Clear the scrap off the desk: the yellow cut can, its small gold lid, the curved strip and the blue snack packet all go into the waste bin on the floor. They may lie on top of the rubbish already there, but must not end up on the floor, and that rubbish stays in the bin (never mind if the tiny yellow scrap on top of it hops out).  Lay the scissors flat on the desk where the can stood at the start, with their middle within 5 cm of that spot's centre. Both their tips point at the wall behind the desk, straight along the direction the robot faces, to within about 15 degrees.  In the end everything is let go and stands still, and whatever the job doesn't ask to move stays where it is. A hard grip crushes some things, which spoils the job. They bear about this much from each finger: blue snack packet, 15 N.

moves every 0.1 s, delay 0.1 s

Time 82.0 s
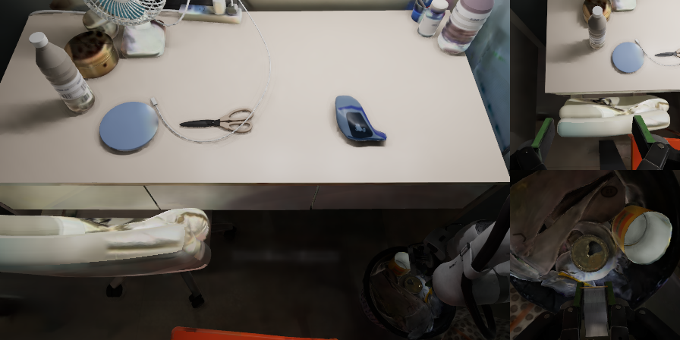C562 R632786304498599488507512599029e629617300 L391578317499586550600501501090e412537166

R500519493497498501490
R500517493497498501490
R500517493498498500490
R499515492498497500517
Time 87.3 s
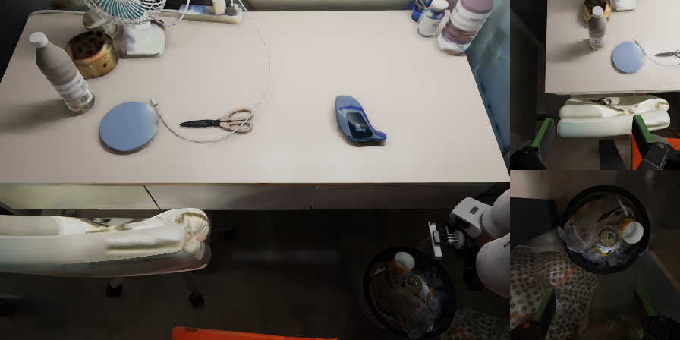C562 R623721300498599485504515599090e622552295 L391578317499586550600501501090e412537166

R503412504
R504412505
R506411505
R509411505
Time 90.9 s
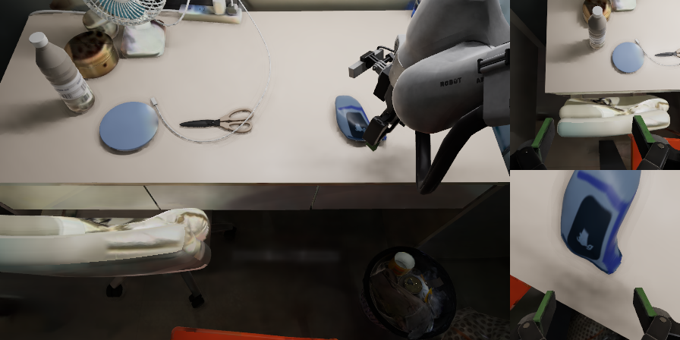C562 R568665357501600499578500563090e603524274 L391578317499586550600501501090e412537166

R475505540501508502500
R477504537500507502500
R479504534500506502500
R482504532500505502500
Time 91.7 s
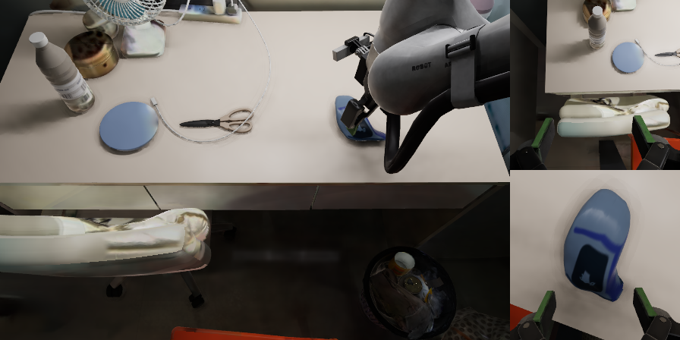C562 R562665365501600500584499554090e600529280 L391578317499586550600501501090e412537166

R485503525500503502500
R487503523
R489503521
R491503519
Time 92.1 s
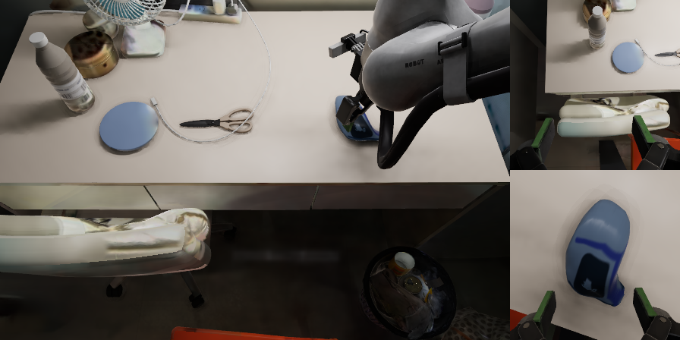C562 R560665367502600500585499553090e600530282 L391578317499586550600501501090e412537166

R491503519
R491502518
R492500517
R494498513
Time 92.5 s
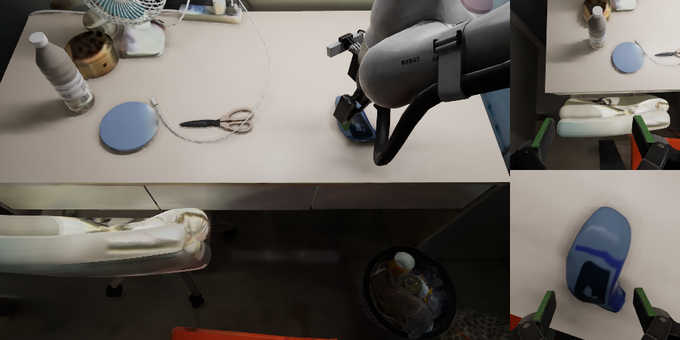C562 R559667369501600499585500552090e600532284 L391578317499586550600501501090e412537166

R497496509
R499495503
R501496500
R501497497
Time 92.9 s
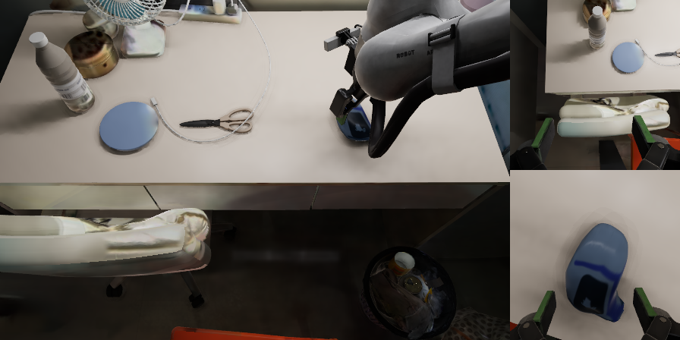C562 R558667372500600500585500552090e600533285 L391578317499586550600501501090e412537166

R501497496
R501498496
R501498496
R501498496
R501498496
R501498497
R502498497
R501498498
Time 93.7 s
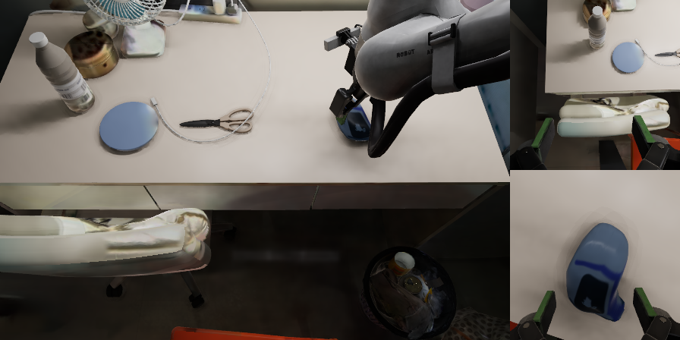C562 R558667372500600499586501552090e600533285 L391578317499586550600501501090e412537166

R501498499
hold
hold
hold
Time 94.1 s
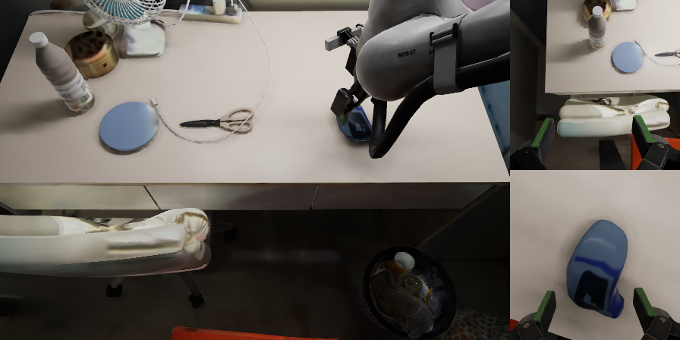C562 R558666371500600500586500552090e600533284 L391578317499586550600501501090e412537166

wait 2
R500504502
R500506503500499500500
R500509505
R500510505500498500500
R499512505
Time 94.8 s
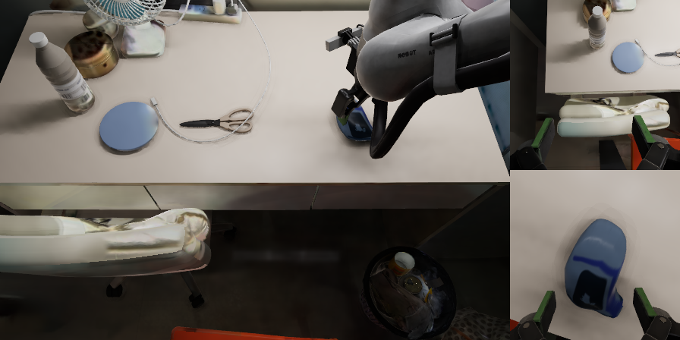C562 R559666371501600499586500551090e599533284 L391578317499586550600501501090e412537166

R498514505
R498517506
R498518506
R497519507
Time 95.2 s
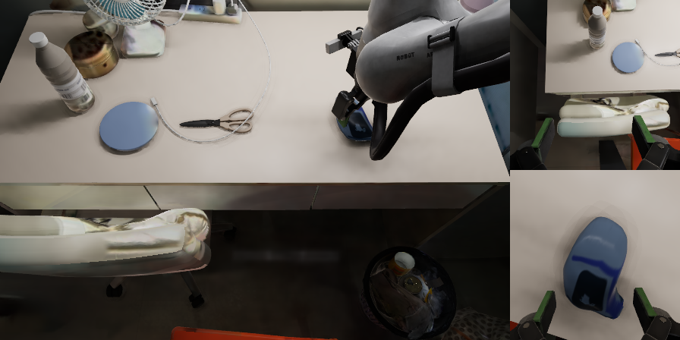C562 R559668370501600498586500551090e599533285 L391578317499586550600501501090e412537166

R497519509
R497519509502498501500
R497519510502498501500
R497519510502498501500
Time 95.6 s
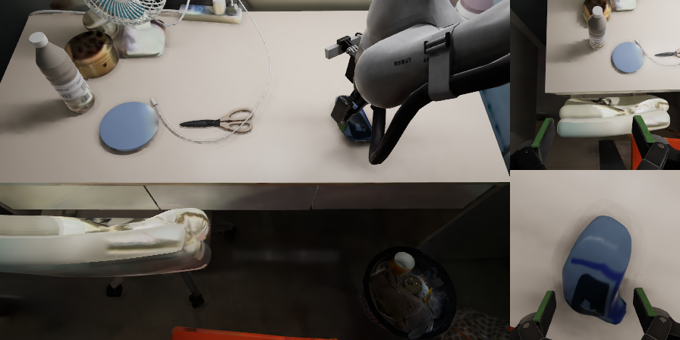C562 R559671370501600498586501551090e599534286 L391578317499586550600501501090e412537166

R497518510502498500500
R498518511502498500500
R498518511502498500500
R497517512502498500500
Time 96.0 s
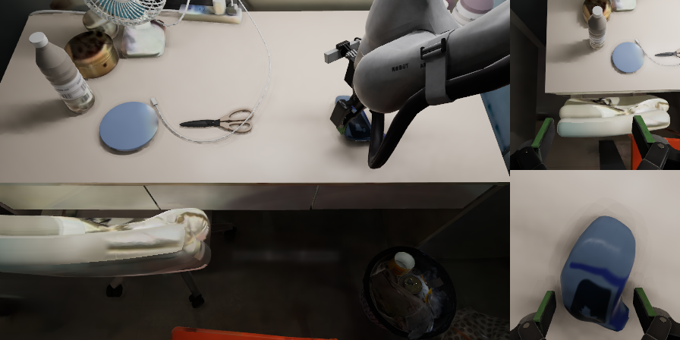C562 R559674370500600498586501551090e599536287 L391578317499586550600501501090e412537166

R497515512502498500500
R497512512502498500500
R497510513503498500500
R498509513503498500500
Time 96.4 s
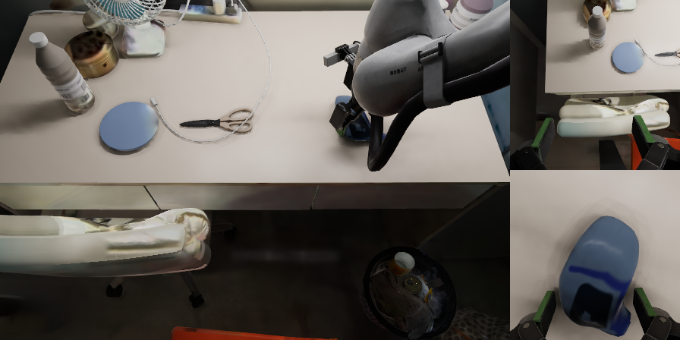C562 R559675370501600498585501552090e599537289 L391578317499586550600501501090e412537166

R498509511
R498507507
R498504504
hold
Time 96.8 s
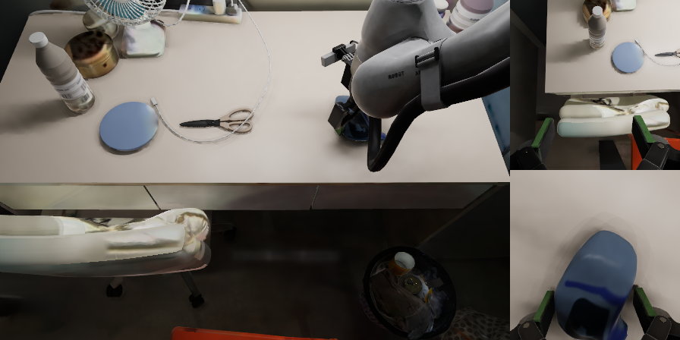C562 R558678373500600500584500554090e599539290 L391578317499586550600501501090e412537166

hold
R500497498
R500497498
R500497497
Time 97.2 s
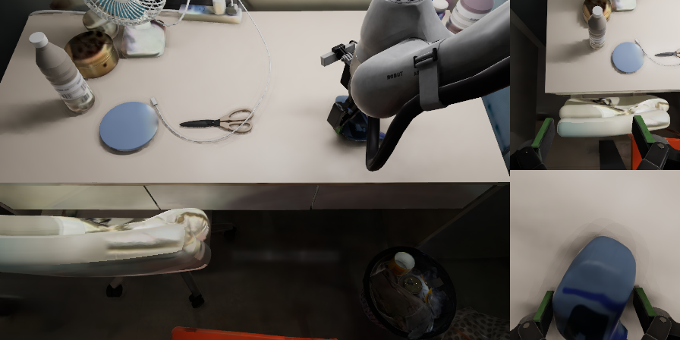C562 R558678373500600500585500553090e599539291 L391578317499586550600501501090e412537166

R500497497
R500497497
R500497497
R501497497
R501497497
R502498497
R502498497
R502499497
R501500497
R501500498
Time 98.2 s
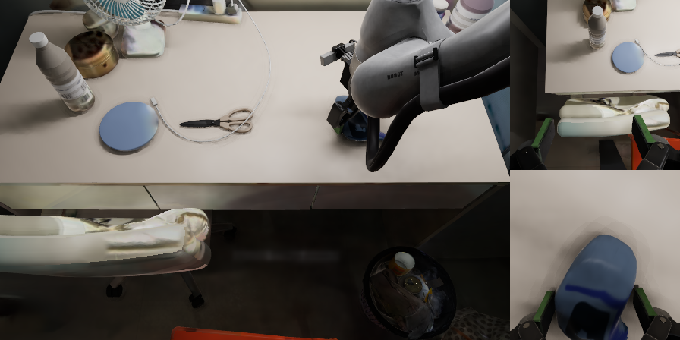C562 R558677373500600500585500553090e599539290 L391578317499586550600501501090e412537166

hold
hold
hold
hold
R501500501500500500486
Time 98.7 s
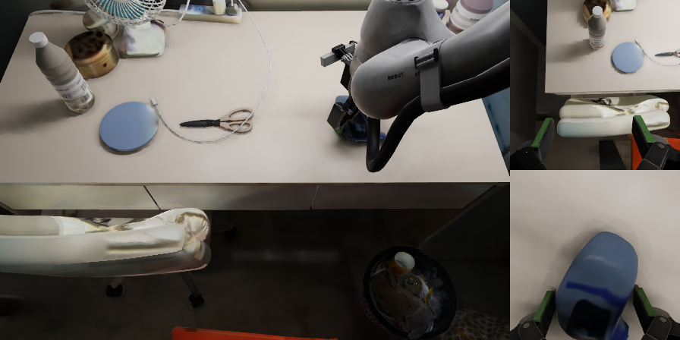C562 R558678372501600500585500553090e599539290 L391578317499586550600501501090e412537166

R501500501500500500486
R501500501500500500486
hold
R500503500
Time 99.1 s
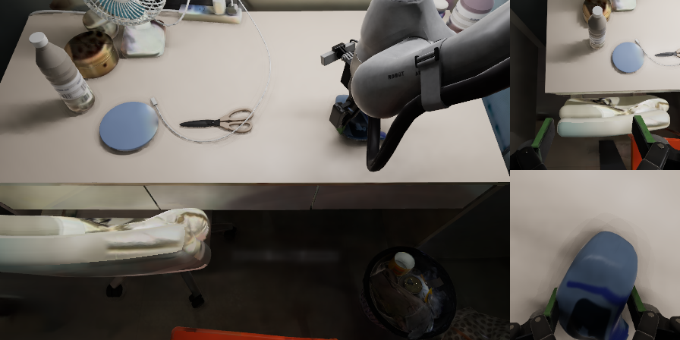C562 R558677373501600500585499553077e599538290 L391578317499586550600501501090e412537166

R500502500
R499502501
R499502501
R499502501
R499502501
R499502501
R499502501
R499496501
R499490501
R499473501
R499457501
R500458500
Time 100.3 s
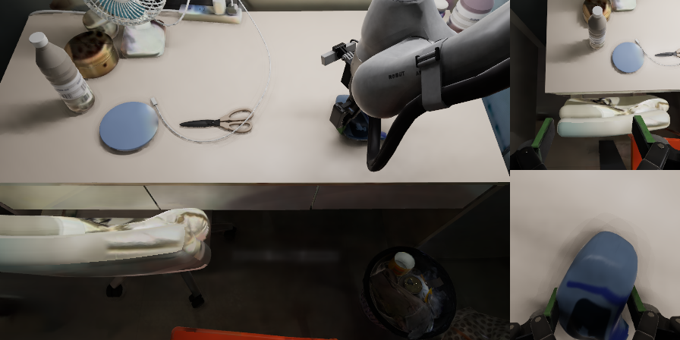C562 R558675373501600501585499553077e599537289 L391578317499586550600501501090e412537166

R500466498
R500479496
R500490494
R499495493498499502500
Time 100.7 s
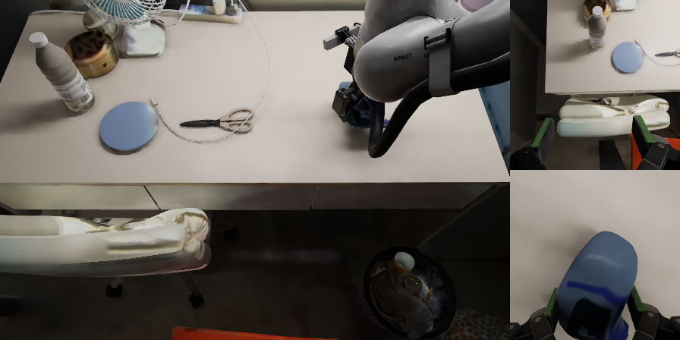C562 R558667374502600501585498552077e599534286 L391578317499586550600501501090e412537166

R500495494
R500495496
R501495497
R500496498
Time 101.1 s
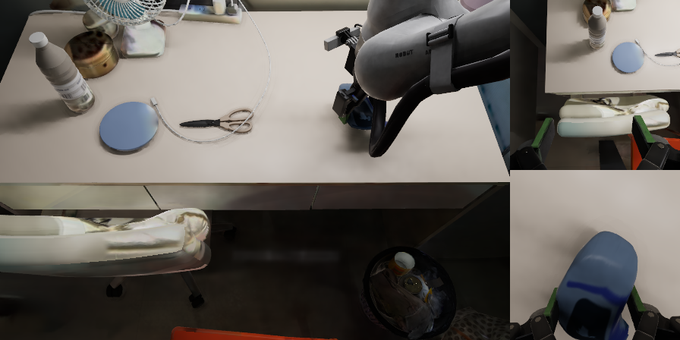C562 R558667373500600500585500553077e599534285 L391578317499586550600501501090e412537166

R500498499
hold
hold
hold
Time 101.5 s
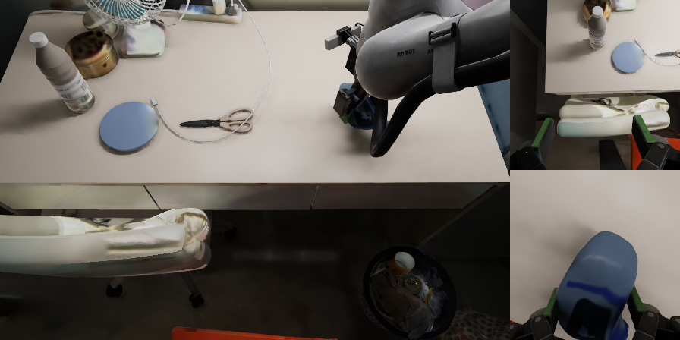C562 R558666372500600500585500553077e600533284 L391578317499586550600501501090e412537166

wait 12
R512499493499495501500
R524497484499489501500
R529496480499488502500
R535492473499486502500
R536488469500484502500
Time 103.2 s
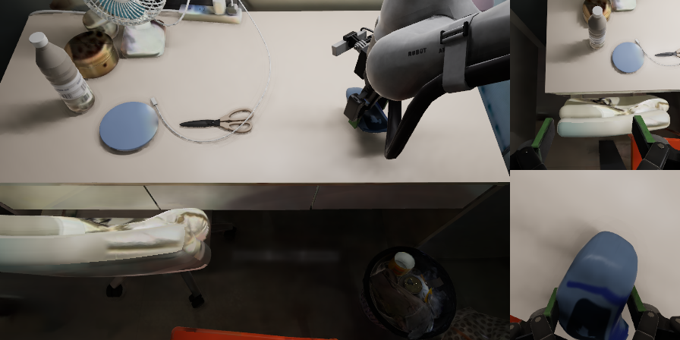C562 R565667369499600497579503562077e603531283 L391578317499586550600501501090e412537166

R536486466501483502500
R537485465501482502500
R538485464501482502500
R538486464500482501500
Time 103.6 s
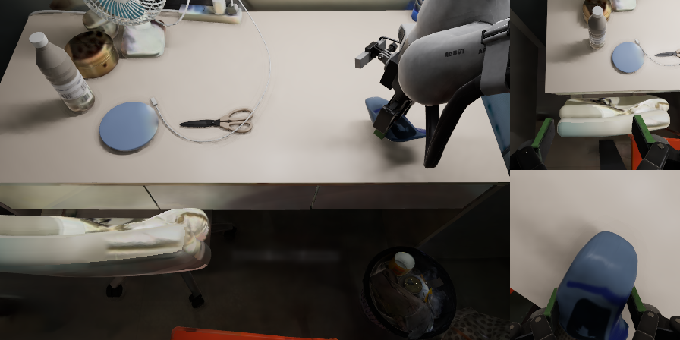C562 R577665361496600495566506575077e608527277 L391578317499586550600501501090e412537166

R538487464501482501500
R538487465501482501500
R538487465501482501500
R538487466501482501500
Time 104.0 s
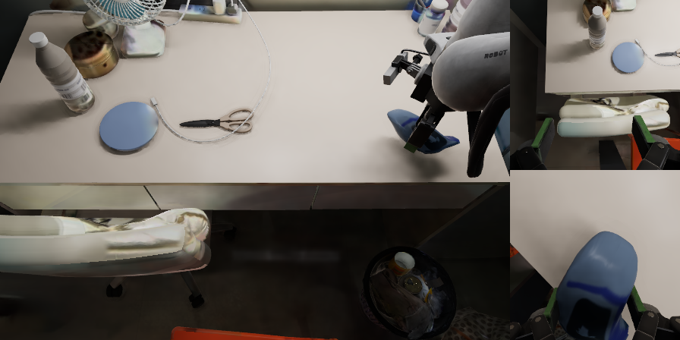C562 R589663352495600492551510585077e611522269 L391578317499586550600501501090e412537166

R539487466500482500500
R538487466500482500500
R536488463500483499500
R534489459499484499500
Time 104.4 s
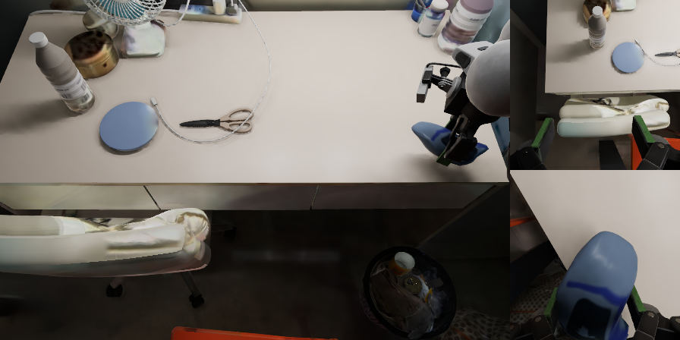C562 R601662344493599491534511593077e611518262 L391578317499586550600501501090e412537166

R533490456499484498500
R529492453499487498500
R525493450499489498500
R523495448500491497500
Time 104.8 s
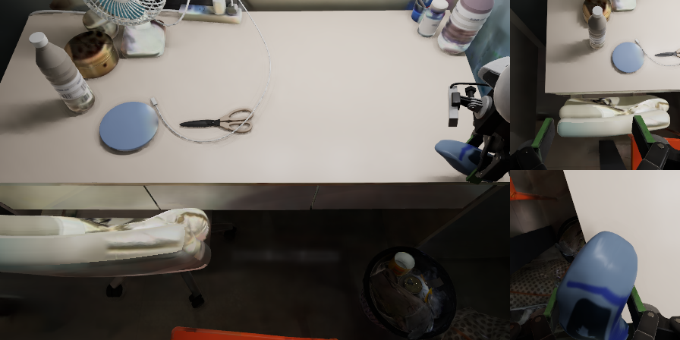C562 R610662333493599488521513597077e609515256 L391578317499586550600501501090e412537166

R517495459501494497500
R518496459501494496500
R519497459502494497500
R522499456502493497500
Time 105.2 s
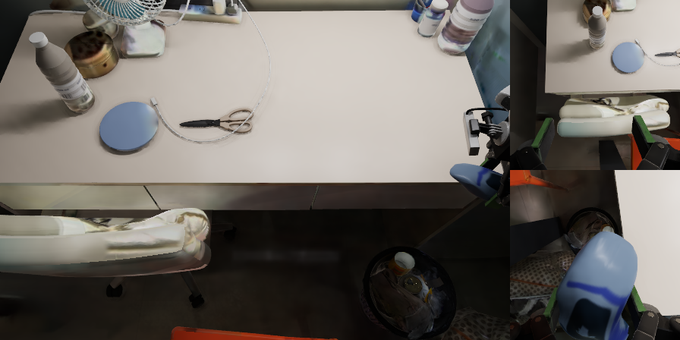C562 R614662321494599485514515598077e605513249 L391578317499586550600501501090e412537166

R520499464502494497500
R520506465502494496500
R518514467502494497500
R518522464502494497500
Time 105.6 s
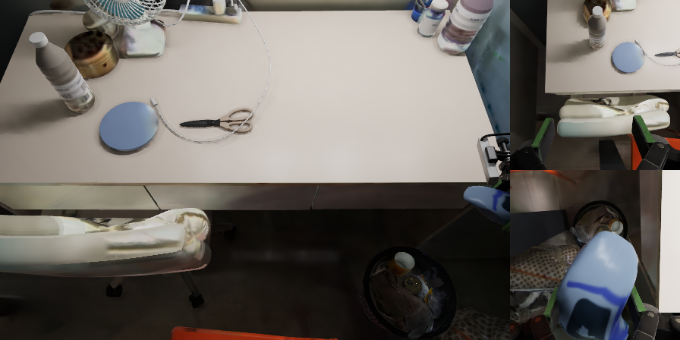C562 R618665311495599485509515598077e603512245 L391578317499586550600501501090e412537166

R516518471501495498500
R513526479501496498500
R510535488501497498500
R507545492
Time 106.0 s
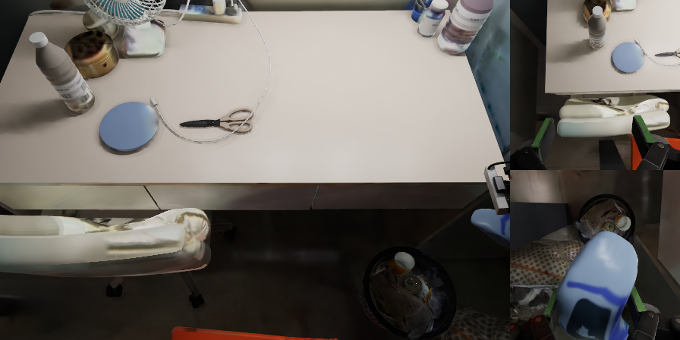C562 R623670303498599485505515599077e606513247 L391578317499586550600501501090e412537166

R501542495
R497547498
R496548502
R496551506
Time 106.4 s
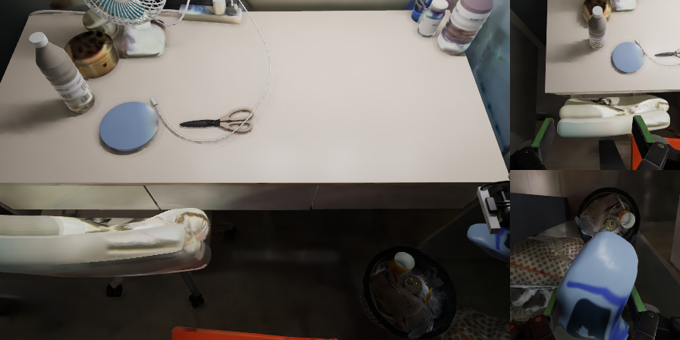C562 R625682300498599486504514599077e617517257 L391578317499586550600501501090e412537166

R494543507
R494545507
R495547507
R496551507
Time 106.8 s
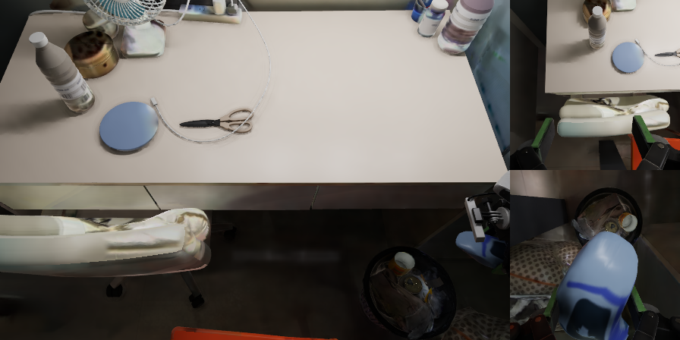C562 R624694300497599486505515599077e624526270 L391578317499586550600501501090e412537166

R496543506
R496546505
R496548504
R497551504
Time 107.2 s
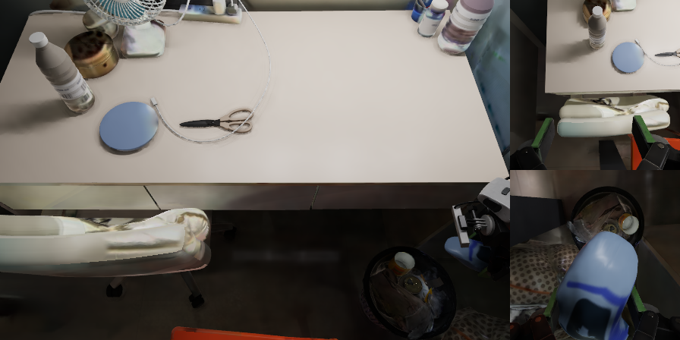C562 R624706301497599485505515599077e625537283 L391578317499586550600501501090e412537166

R497543502
R496545502
R496547502
R497550503
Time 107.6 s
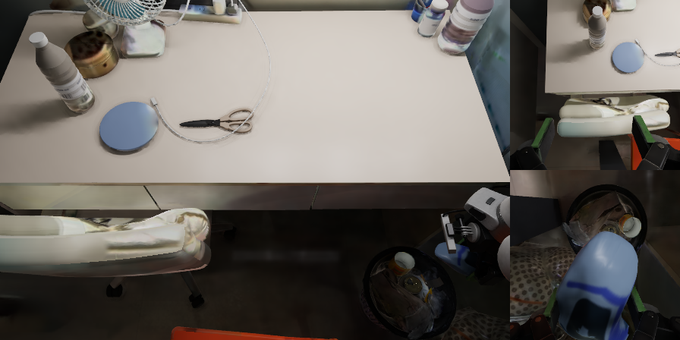C562 R624718301497599485505515599077e624549293 L391578317499586550600501501090e412537166

R497542502
R497545501
R497547501
R497550502
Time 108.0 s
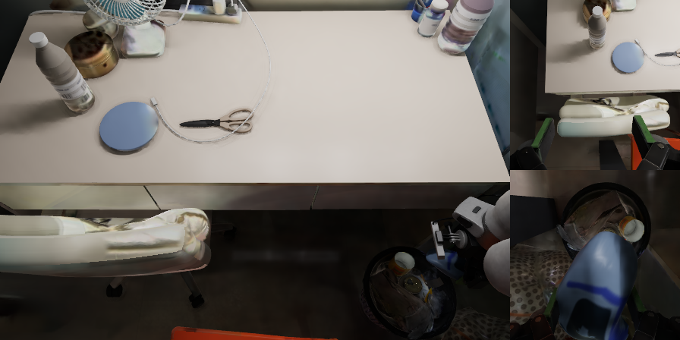C562 R624730301497599485504515599077e624561300 L391578317499586550600501501090e412537166

R497542502
R498544501
R499546501
R500549501
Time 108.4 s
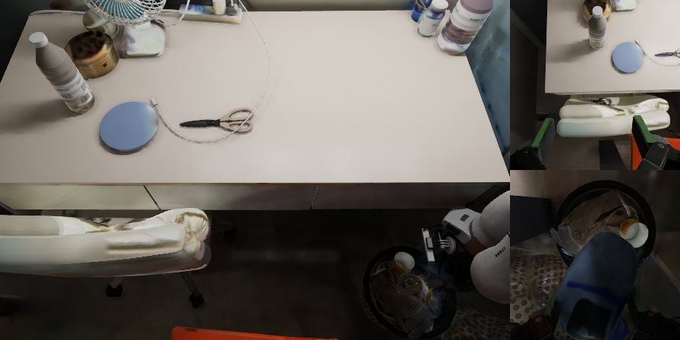C562 R624743301497599485504515599077e623574304 L391578317499586550600501501090e412537166

R500541501
R500544500
R500546499
R501550500
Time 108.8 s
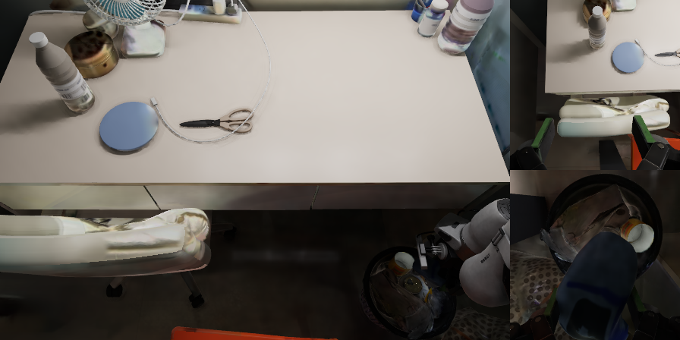C562 R625755301497599485504515599077e623586306 L391578317499586550600501501090e412537166

R500542500
R499544500
R499546500
R499548500
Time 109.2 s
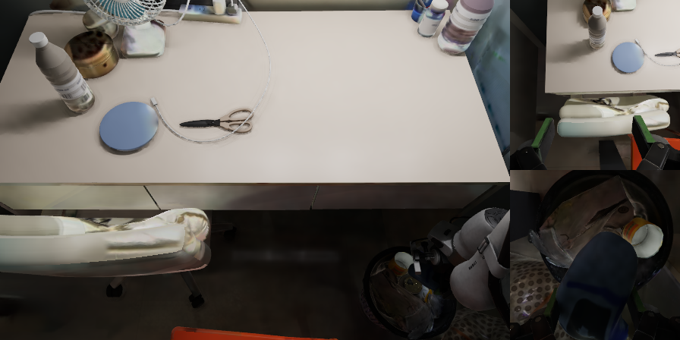C562 R626767300498599485503516599077e624598306 L391578317499586550600501501090e412537166

R498541500
R497539500
R496535500
R496531501
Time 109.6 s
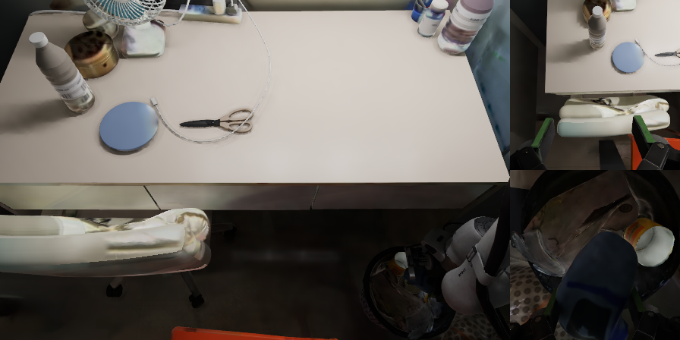C562 R627778300499599486503514599077e624609304 L391578317499586550600501501090e412537166

R496528500
R496524499
R496520499
R496516498
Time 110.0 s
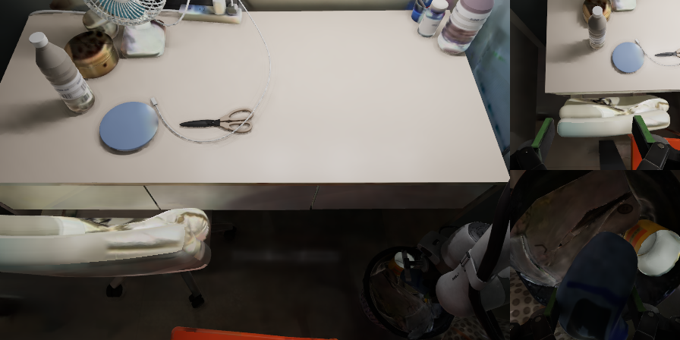C562 R627784300498599486504514599077e625615302 L391578317499586550600501501090e412537166

R496514498
R496513498
R495510498
R495509497
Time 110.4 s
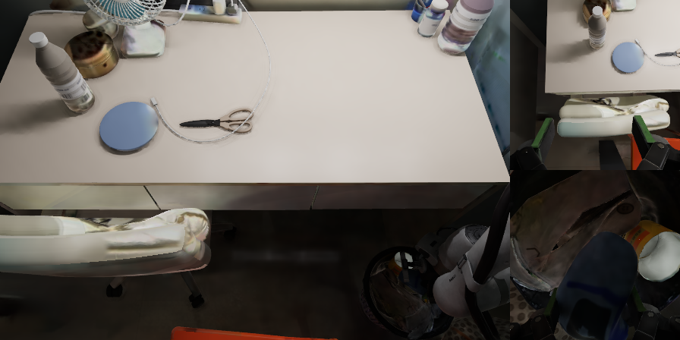C562 R627788301499599487504513599077e625619301 L391578317499586550600501501090e412537166

R495509497
R495507497499501501514
R495505497499501501514
R495504497499501501513
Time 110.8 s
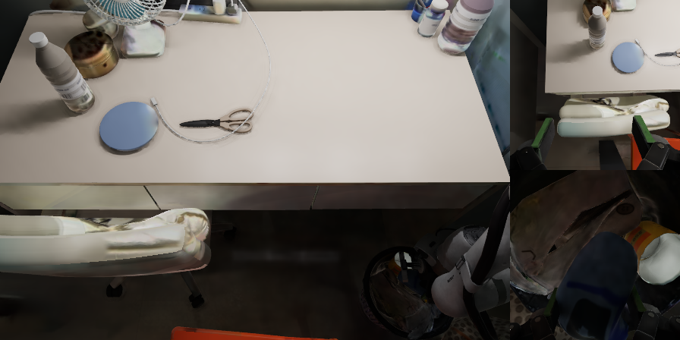C562 R627789301499599487504513599089e625620300 L391578317499586550600501501090e412537166

R495503496
R495502496
R495502496
R495502497
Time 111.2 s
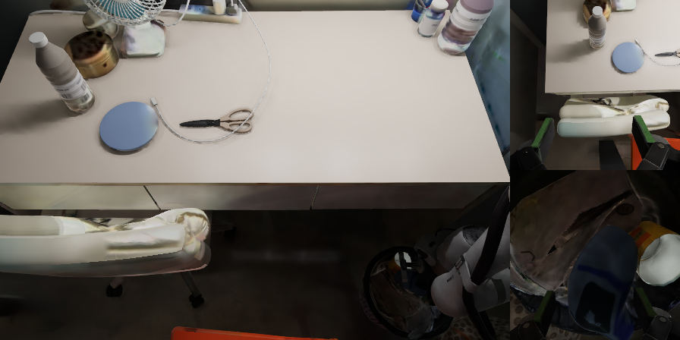C562 R627789301498599486505514599090e625620300 L391578317499586550600501501090e412537166

R497501498
R499501499
hold
hold
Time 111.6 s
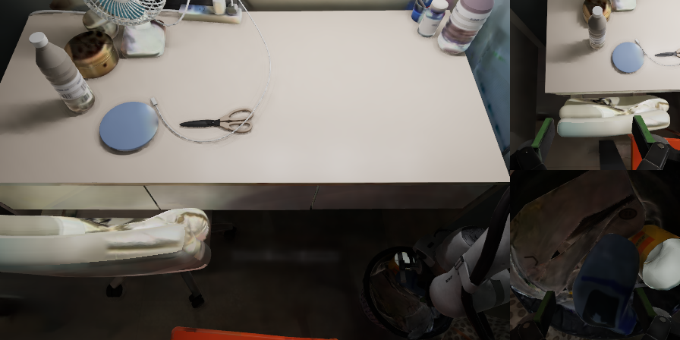C562 R626790300498599486505514599090e626620300 L391578317499586550600501501090e412537166

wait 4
R499480500
R499460500
R497437500500499500460
R496416500500499500460
R497426498499499499460
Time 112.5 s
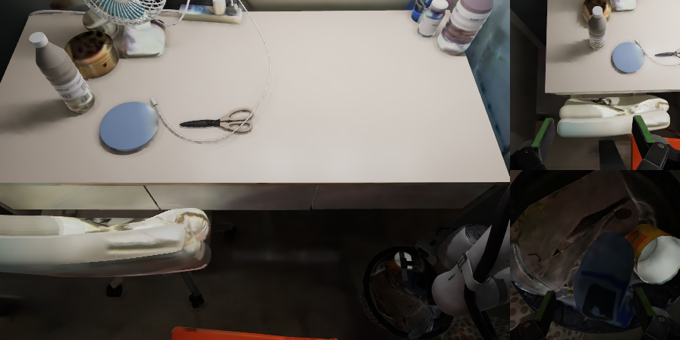C562 R626783301497599487506513599072e626613302 L391578317499586550600501501090e412537166

R495419496499499499474
R492415495499499499490
R492409494
R494426493
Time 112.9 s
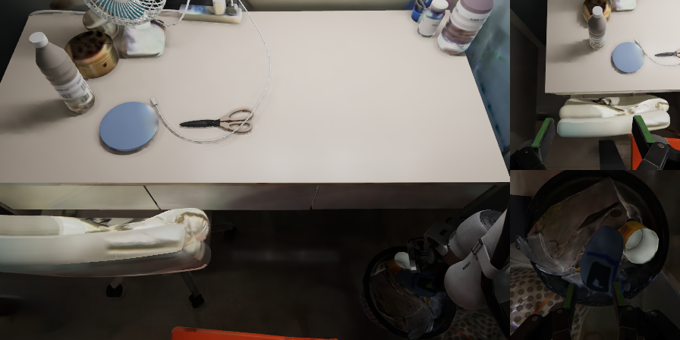C562 R625764303497599487504514599046e624596306 L391578317499586550600501501090e412537166

R494422493
R495418492
R496411492
R497428492
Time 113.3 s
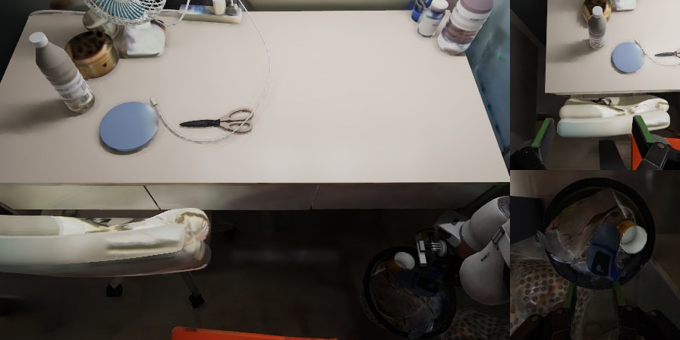C562 R624746303497599487503513599046e623578305 L391578317499586550600501501090e412537166

R498423492
R498419491
R498412491
R498428492
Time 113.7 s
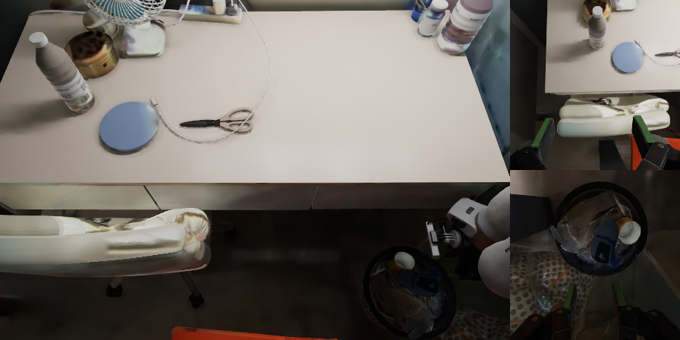C562 R624728303498599486503514599046e623559299 L391578317499586550600501501090e412537166

R497424492
R496421492
R495414492
R497407492
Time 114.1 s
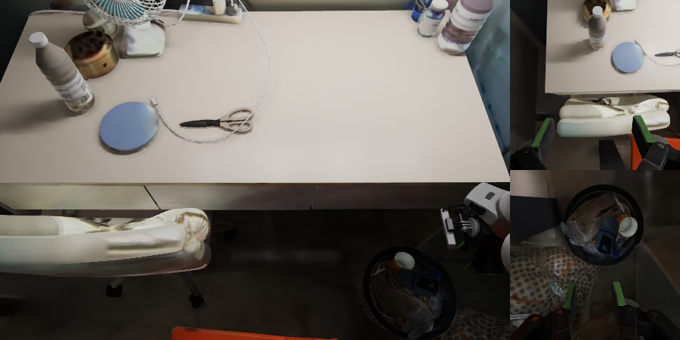C562 R623709303497599485505515599046e626540284 L391578317499586550600501501090e412537166

R501426491
R503426488
R499426487
R495420489
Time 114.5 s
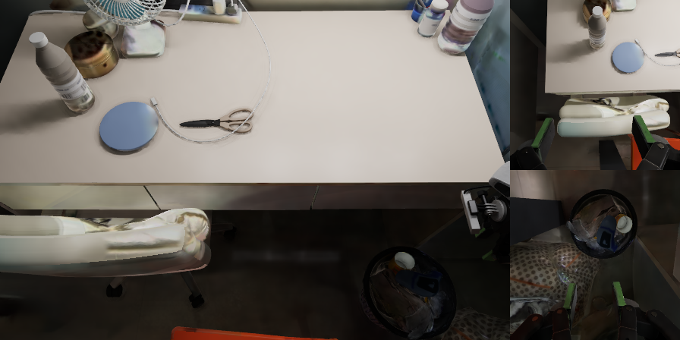C562 R623689304495599486505515599046e623523264 L391578317499586550600501501090e412537166

R488418495501499497500
R483419499501498494500e385467422
R475437504502498493500
R469455510503498493500
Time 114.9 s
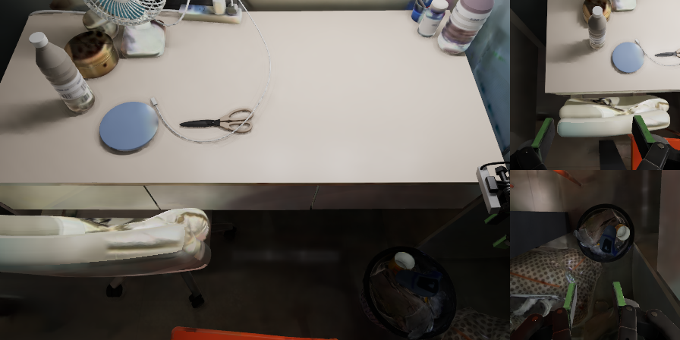C562 R616668306492599485505515599046e605513248 L391578317499586550600501501090e412537166

R464472514503498494500
R472486510502499497500
R470494513
R466497518502502500500
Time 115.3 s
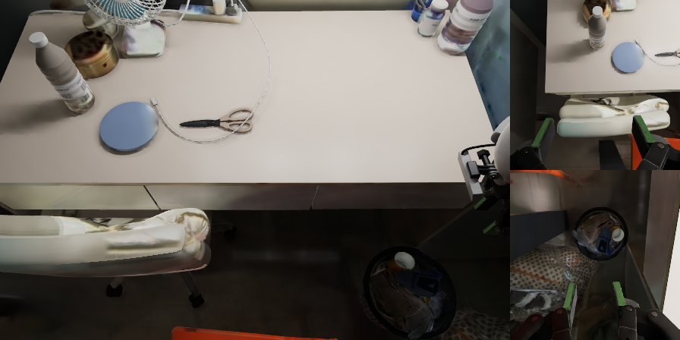C562 R607662308497599486501514599046e592511240 L391578317499586550600501501090e412537166

R459498524503502500500
R463498522503502501500
R459500524502503501500
R458502526503503502500
